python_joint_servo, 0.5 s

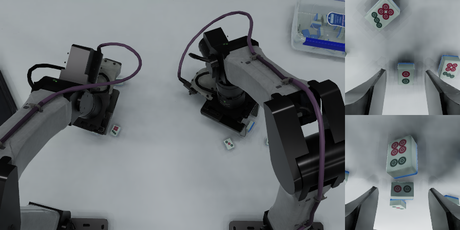R joints 21 108 66 -58 6 -37, 255 -175 20, -11 -16 -98, 85 -52 -1, 53. L joints -13 85 44 -34 1 5, 246 172 22, 25 -8 -97, -32 -95 0, 40. Camera -10 -15 860, 32 1 -95, 2 -100 -1
right.servo_j([0.366, 1.881, 1.160, -1.006, 0.112, -0.644])
right.gripper.move(0.053)
left.servo_j([-0.228, 1.492, 0.774, -0.589, 0.023, 0.089])
left.gripper.move(0.040)

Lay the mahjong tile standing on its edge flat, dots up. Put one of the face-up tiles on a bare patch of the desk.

right.servo_j([0.365, 1.905, 1.156, -1.015, 0.111, -0.645])
right.gripper.move(0.016)
left.servo_j([-0.224, 1.501, 0.764, -0.588, 0.027, 0.091])
left.gripper.move(0.010)
